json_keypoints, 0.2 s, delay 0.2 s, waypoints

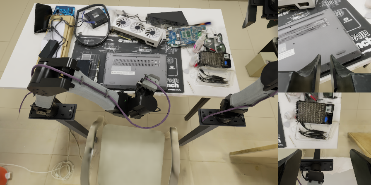R 276 -443 314, 47 -1 -88, 2 -100 2, 87. L 124 -51 98, 93 -34 -16, -36 -92 -13, 16. Camera -240 -13 773, 42 1 -91, 4 -100 1
{"right": {"points": [219.8, -442.0, 420.0, 275.0, -389.8, 312.8, 277.0, -496.7, 315.2]}, "left": {"points": [13.1, -10.3, 117.2, 117.9, -67.8, 96.0, 130.9, -34.6, 100.7]}}

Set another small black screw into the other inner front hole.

{"done": true}
